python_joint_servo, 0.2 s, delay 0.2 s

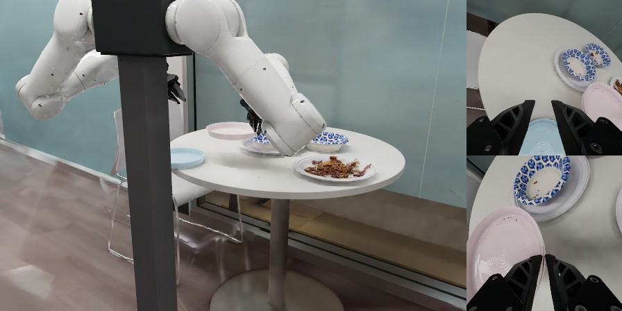R joints -89 -45 73 -129 114 43 -61, 387 -119 123, 47 38 -79, 1 -90 -43, 3. L joints 103 -50 -99 -135 -108 57 55, 397 201 195, 63 -29 -72, -7 -94 32, 21. Camera -779 -720 444, 82 49 -30, 51 -86 0
right.servo_j([-1.557, -0.783, 1.267, -2.244, 1.993, 0.746, -1.067])
right.gripper.move(0.003)
left.servo_j([1.791, -0.866, -1.736, -2.361, -1.884, 0.998, 0.966])
left.gripper.move(0.021)

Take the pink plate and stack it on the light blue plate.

right.servo_j([-1.333, -0.817, 1.086, -2.187, 2.075, 0.770, -1.122])
right.gripper.move(0.000)
left.servo_j([1.672, -0.653, -1.629, -2.308, -2.208, 0.867, 1.087])
